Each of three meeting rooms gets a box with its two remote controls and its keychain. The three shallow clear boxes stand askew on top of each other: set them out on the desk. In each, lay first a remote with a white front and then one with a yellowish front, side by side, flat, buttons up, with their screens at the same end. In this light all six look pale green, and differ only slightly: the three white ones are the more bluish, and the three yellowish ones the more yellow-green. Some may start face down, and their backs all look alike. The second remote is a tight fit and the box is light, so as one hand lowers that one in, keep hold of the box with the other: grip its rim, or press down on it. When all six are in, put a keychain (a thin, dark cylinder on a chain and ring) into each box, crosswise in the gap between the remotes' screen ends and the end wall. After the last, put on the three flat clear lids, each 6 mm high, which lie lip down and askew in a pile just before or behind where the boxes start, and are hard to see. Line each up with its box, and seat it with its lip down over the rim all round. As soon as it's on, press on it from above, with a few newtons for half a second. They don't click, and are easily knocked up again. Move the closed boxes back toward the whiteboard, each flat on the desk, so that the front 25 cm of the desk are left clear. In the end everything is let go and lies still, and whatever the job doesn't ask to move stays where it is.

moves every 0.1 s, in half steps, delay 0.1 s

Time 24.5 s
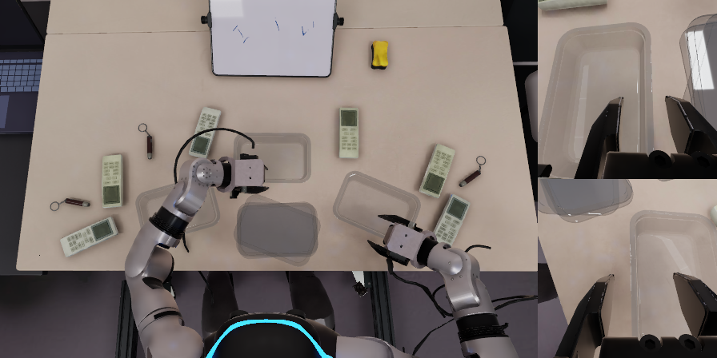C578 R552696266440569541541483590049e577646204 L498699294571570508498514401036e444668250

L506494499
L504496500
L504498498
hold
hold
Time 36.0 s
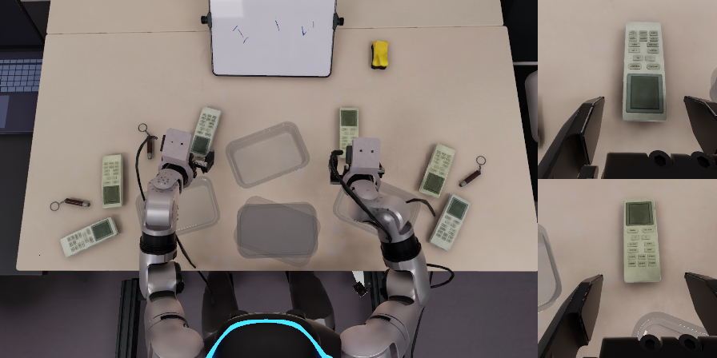C578 R543696306504568573600500495069e560672238 L458702314520569570596499474070e446678242

L507510512
L509510511
L509512511
L509510511
L509510511
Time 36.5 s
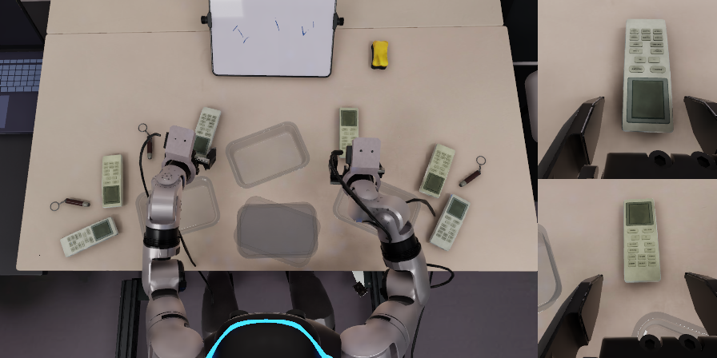C578 R543696306504568573600500495069e560672238 L458705317519569570597499474070e447678243

L508506509
L507504506
L506498504
L508496503
L508496503
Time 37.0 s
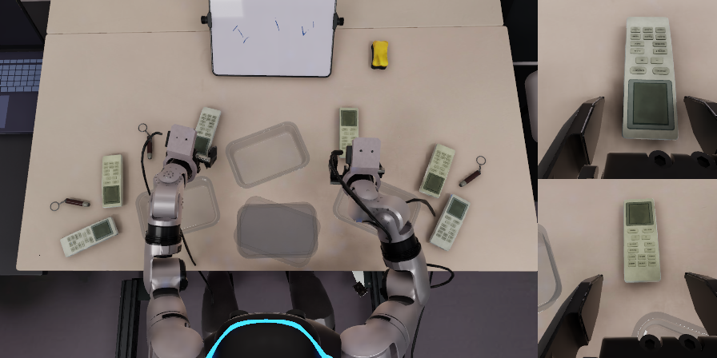C578 R543696306504568573600500495069e560672238 L458707318519569570597499474070e448678244

L508496503
L505498502
hold
hold
hold
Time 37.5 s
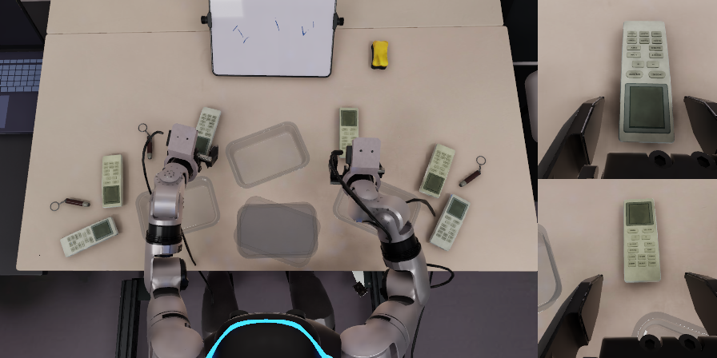C578 R543696306504568573600500495069e560672238 L459706318520568570596499473070e448678244

hold
L500500500500500500460
L500500500500500500460
L500500500500500500460
L500500500500500500460
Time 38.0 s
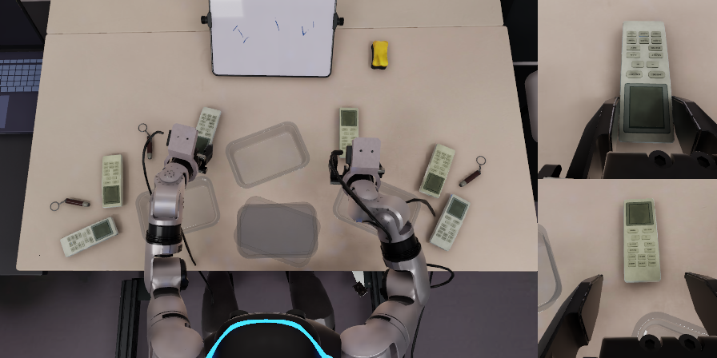C578 R543696306504568573600500495069e560672238 L459706318520568570596499473043e448678244

L500500500500500500460
L500500500500500500460
L500478500
L499454498
L496438491496512502490
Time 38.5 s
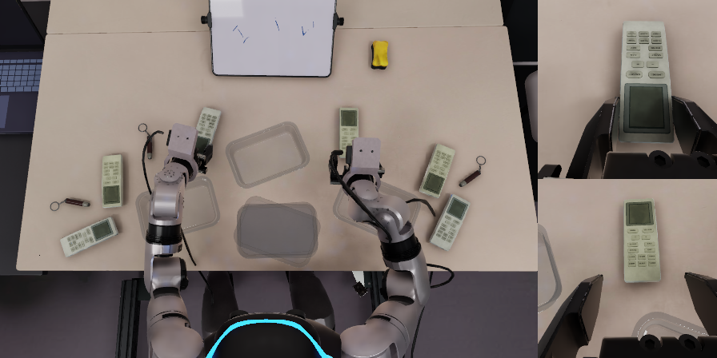C578 R543696306504568573600500495069e560672238 L459705318520569570596499473043e447677244

L490436482493524503490
L488454472489536505490
L494470466486542504490
L489482464488544503490
L489486465490544502490
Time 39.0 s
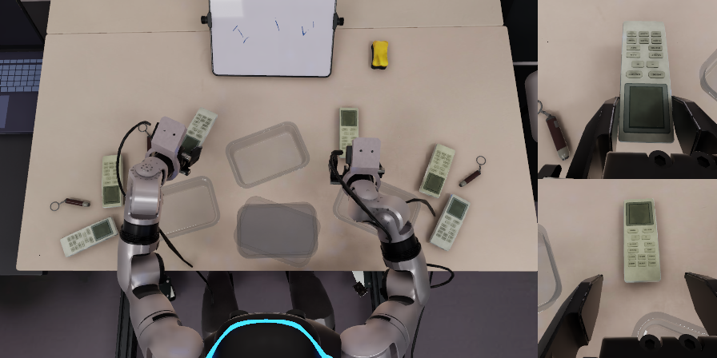C578 R543696306504568573600500495069e560672238 L455694313530574560589501454043e438668246

L484490463493544499490
L483492461495544498490
L480496459498544494490
L475500452498544494490
L472500447501544493490
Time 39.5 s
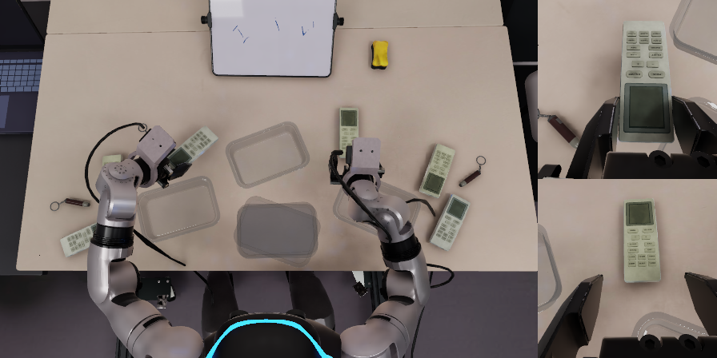C578 R543696306504568573600500495069e560672238 L451693305548577542568498427043e430662242

L472498445505544491490
L474498444508540488490
L477492451510532487490
L479488461510526487490
L483486470509520490490
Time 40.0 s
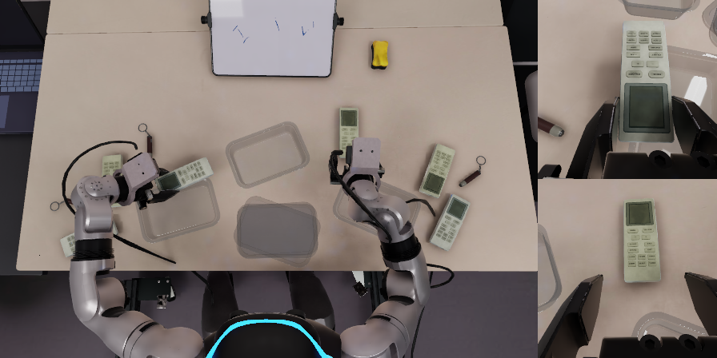C578 R543696306504568573600500495069e560672238 L447695292563574525542496409043e426661235

L481488476509514490490e487486486
L482490479508510492490e487484486
L486492482506506493490
L493496483503506492490
L487494484502504495490
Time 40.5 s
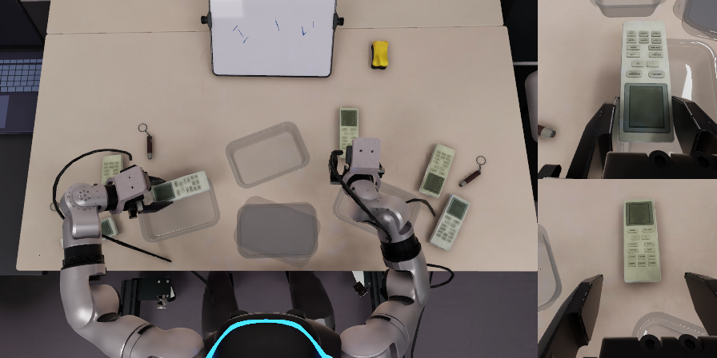C578 R543696306504568573600500495069e560672238 L445695286569570520530498404043e424660233

L486492487504504494490
L486492488504504494490
L488490497505500496490e494486496
L491490500503496497490e494486496
L494494501501496497490
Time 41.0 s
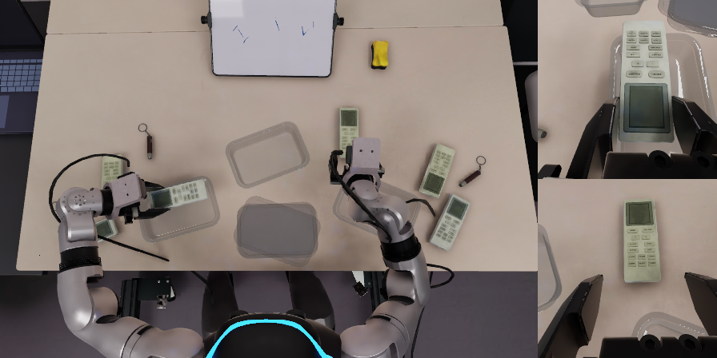C578 R543696306504568573600500495069e560672238 L443695283571568516524498403043e424659232

L495494504503496497490
L493494503503496497490
L493492505503494497490
L495492504
L496494502
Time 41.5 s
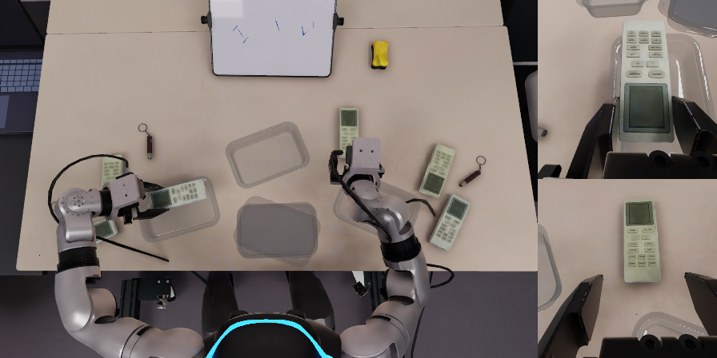C578 R543696306504568573600500495069e560672238 L443694283572567517525498403043e423659232

L496496502
hold
hold
hold
hold
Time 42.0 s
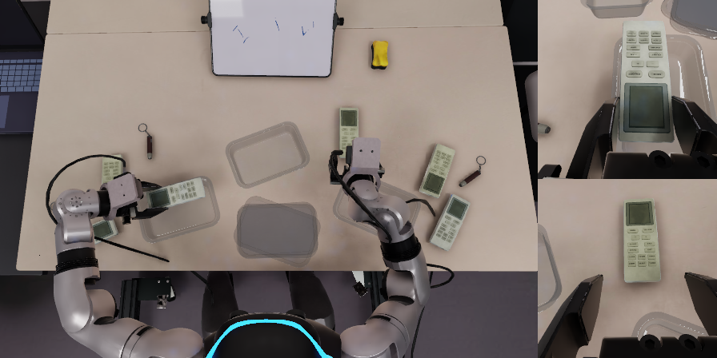C578 R543696306504568573600500495069e560672238 L443694283572567518526498403043e423658231

L502506499497500512490
L504512500493500525490
L507520497489502535490
L507526497489502535490
L503526497491500526490
L501526497496500515490
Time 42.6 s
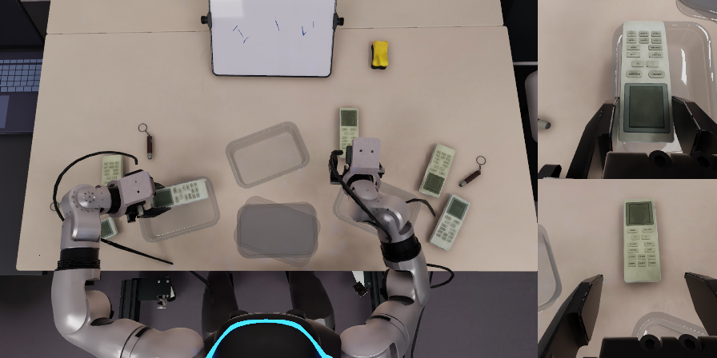C578 R543696306504568573600500495069e560672238 L444696284559579515526499404043e422656231

L497522499497500508490
L499522498e502496504
L499522498e502496504
L501520497
L502514499
